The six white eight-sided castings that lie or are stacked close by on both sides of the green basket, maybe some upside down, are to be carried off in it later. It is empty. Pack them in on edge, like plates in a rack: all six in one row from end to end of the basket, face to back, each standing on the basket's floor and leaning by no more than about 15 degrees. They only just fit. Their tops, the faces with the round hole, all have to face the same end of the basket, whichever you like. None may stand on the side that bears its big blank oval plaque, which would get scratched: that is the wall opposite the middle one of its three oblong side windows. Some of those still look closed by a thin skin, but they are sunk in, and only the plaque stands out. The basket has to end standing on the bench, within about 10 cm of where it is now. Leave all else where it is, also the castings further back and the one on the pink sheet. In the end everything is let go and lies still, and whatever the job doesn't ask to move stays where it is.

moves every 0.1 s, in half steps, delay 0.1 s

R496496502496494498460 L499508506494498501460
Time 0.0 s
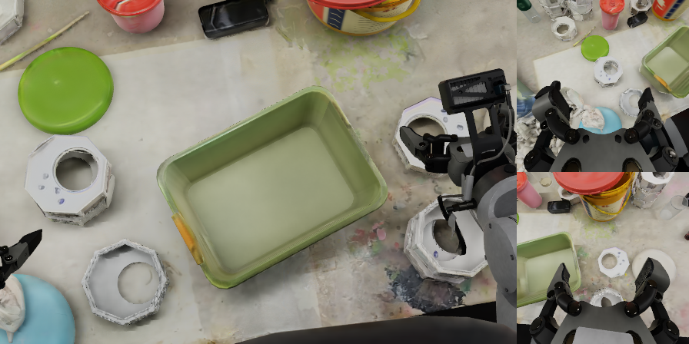C576 R558713319480559578597500525121e579703200 L416704285516559579598499480121e431691166

R490492503492490495460 L501516512488498503460
R483482506487482489460 L504520521484498502460
R477476508483476486472 L504524522482498502478
R478468514485474486484 L504524524483498504490
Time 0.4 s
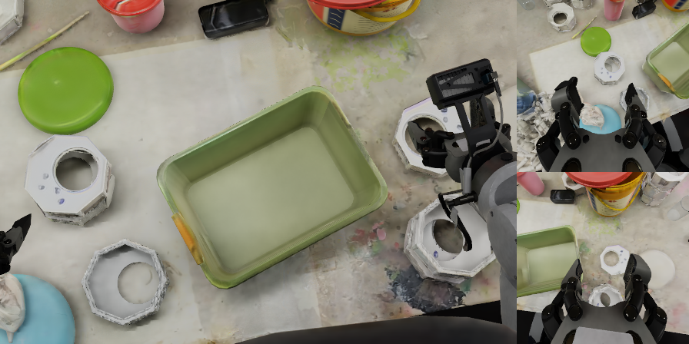C576 R555710319475568568593497537068e583702210 L416708288513568572599499483070e427693172

R478470514483474484494e547476589 L502524524483496504500
R479470512483474484500e577458594 L504524522482498502500e452496539
R483470512484474482500 L504522522482498502500e442490538
R487472513484474480500 L502524522481498506500
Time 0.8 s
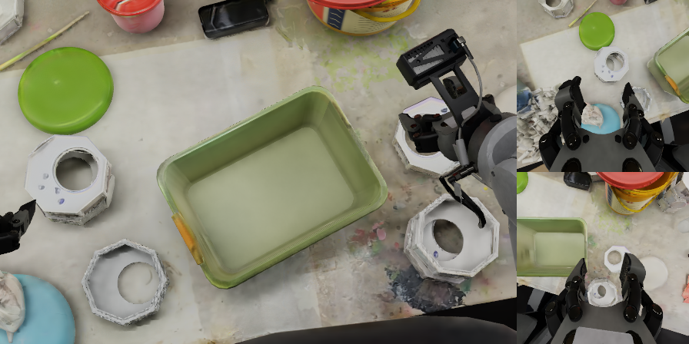C576 R548705320468579553583497555063e594693228 L416713292510578562599499487068e420693180

R494474516484474478500 L504524522481498504500
R494474516484474480500 L504524522481498504500e453486548
R492472515484476480500e548382585 L502524524481498504500e445478547
R490470515484476480500e528382581 L502526522479500504500
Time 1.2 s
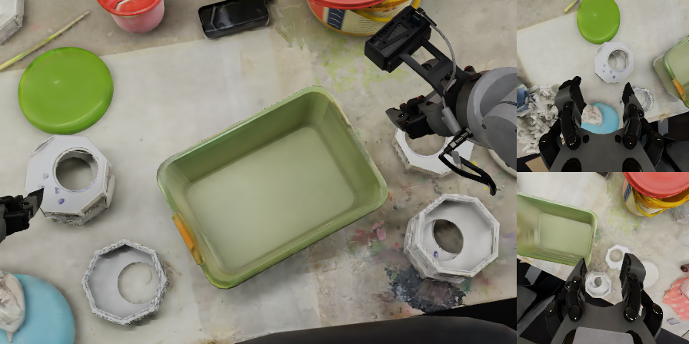C576 R544701321469588537571496570063e608676244 L416718296506585553599499489068e413691188

R492468517486476482500 L502522520481498504500
R496476516493486489500 L501512514490498503500e461478528
R495482512495490491500 L501510512492498501500e453470523
R487486505491486491500e492438535 L497514510489500505500
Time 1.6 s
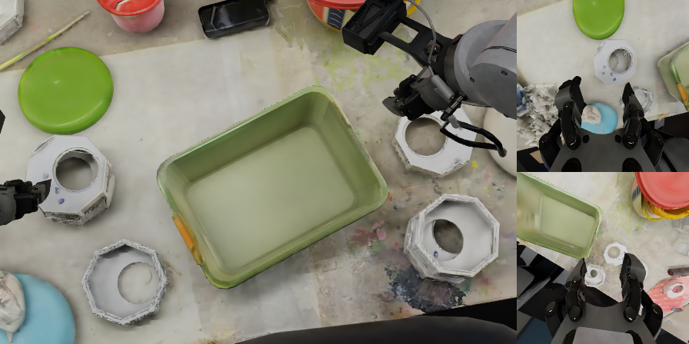C576 R542696323473594523559498580063e610657257 L416722300503590543600500492068e406688197

R489484509491486491500e490436535 L501514512490500503500
R493484509495490491500 L501510510492498501500e471476525
R495488508497492494500 L499508508494498501500e462470520
R494494501496494496500 L495508508494500503500
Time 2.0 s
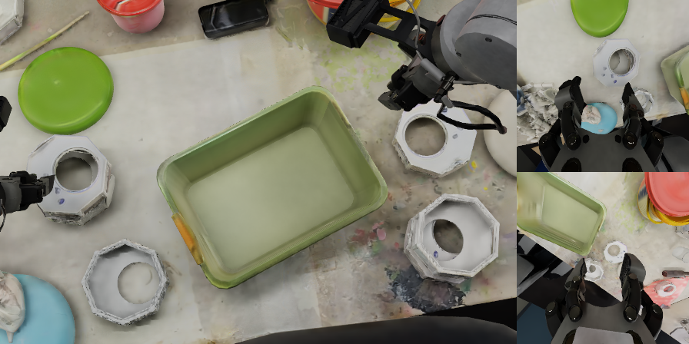C576 R540693324476596515552499585063e608648262 L417725302502593537600501493068e401684202

R496494502496496496500 L499510508492500501500
R494494501494494497500e493466513 L501510508492498501500e477476524
R496494504496496498500e497466510 L501506506e468468517
R501496506 L496502502
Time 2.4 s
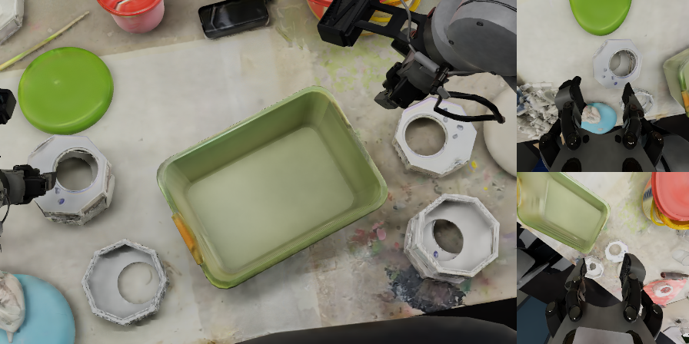C576 R539692324478597512549501587063e607644264 L417726303501594533600501494068e397681206

hold
hold
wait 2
L499514510
L500528518
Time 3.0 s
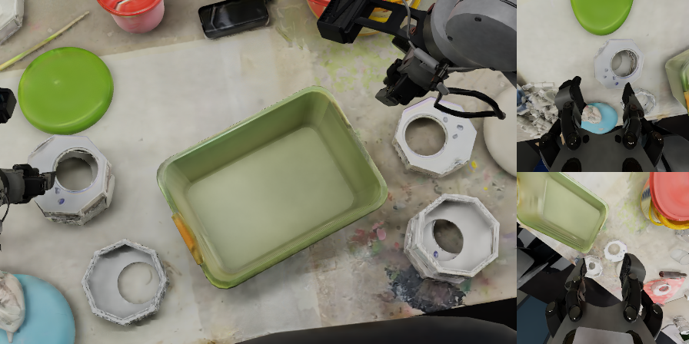C576 R539692325478597512549501587063e607642265 L416727304501594533600502493068e396679207

L503546526500498500500e504498524
Re506468499 L505558535e507498533
Re508460499 L501550528498498502500
R510496503 L502544516
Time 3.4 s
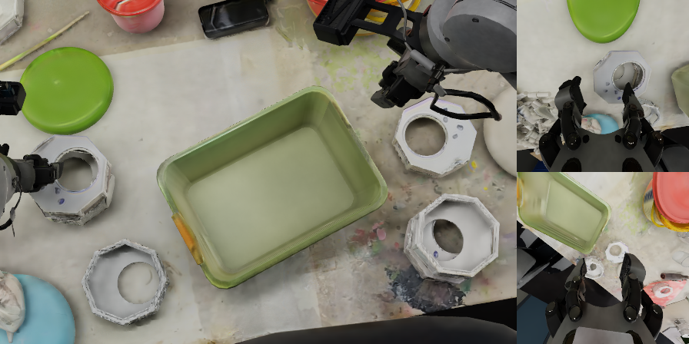C576 R539692324477597511549501587063e607640265 L417736309500594533600502495068e397679211

L505544513
L502542504
Re506460499 L502532500
Re504460498 L500516500500500500460e496496504
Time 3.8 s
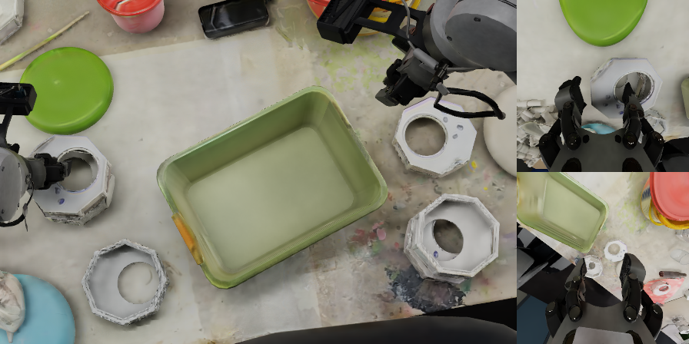C576 R538692324477597511549502587063e607637265 L417745312500594533600502495068e400681213

R506498503 L502508498498500500460e494494503
L498502500500500500460
L500500500500500500460
L500500498500500500460
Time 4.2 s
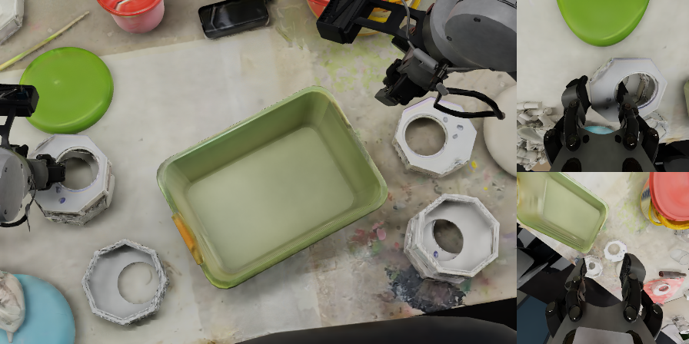C576 R539692324478597512549501587063e608634265 L417746312500594533600502495048e399681213

L500500498500500500460
R490498495506492503500 L502476498
R483498488510486505500 L502454500
R478498482512482505500 L511434507503508492490
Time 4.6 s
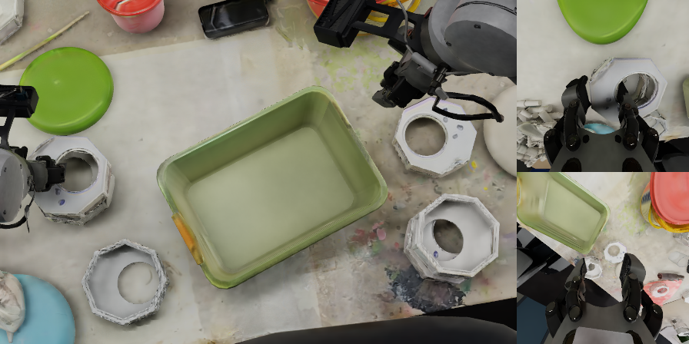C576 R538692324476596514546499589063e609633264 L417743311500595532600502495048e399680213

R474500481514482505500e517488488 L519428510505514486490
R472498479515480508500e517486488 L519424512508516485490
R487498487510486503500 L513450507505510490490e476474504
R485498486510488503500 L519454510505510490490e477472508
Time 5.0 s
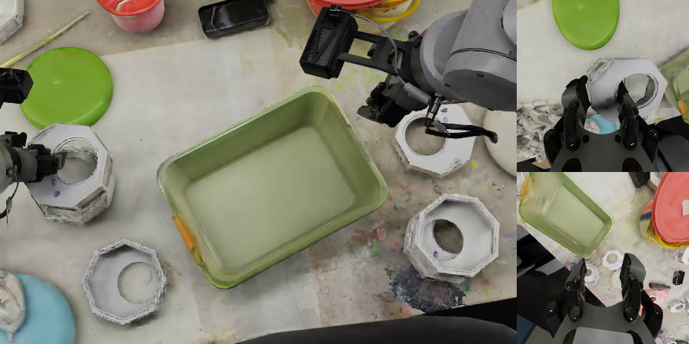C576 R533691320470593519534492594063e612632262 L421729312512593534599492486048e395676214

R476498483514482505500 L535448508503518486490
R472500475513478507500 L541438512506520482490
R474500477513480507500 L549448517506518482490
R472500477514480505500 L556458518506518482460e496486522
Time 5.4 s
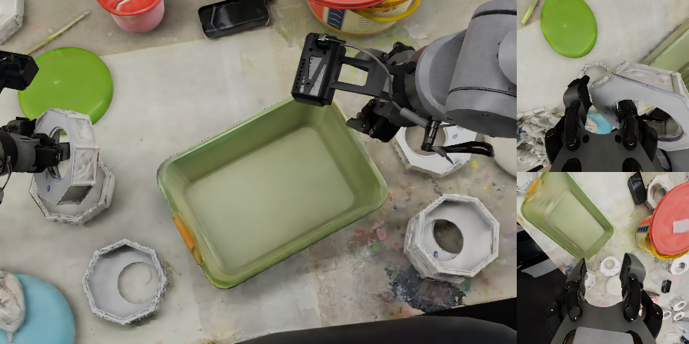C576 R528691318463590524523484596063e614633260 L428720313526591534595483474034e393673215

R472500477514478505500 L565462515506518482475e496484522
R472500477513478507500 L561470514506518484478
R474500477513482507500 L567476517506518482478
R474500477514482505500 L573478517506518482478
